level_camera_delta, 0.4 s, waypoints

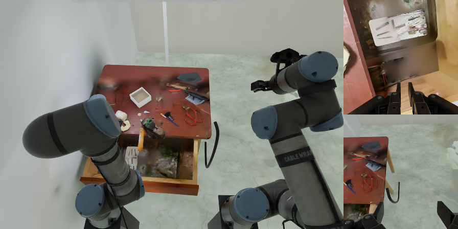R 353 629 535, 1 87 50, 100 2 -5, 88. L -389 1063 547, -10 98 -16, -25 -18 -95, 16. Camera 1068, -2 83 56, 100 2 0

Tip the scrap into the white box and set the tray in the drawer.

L522510477500576493499
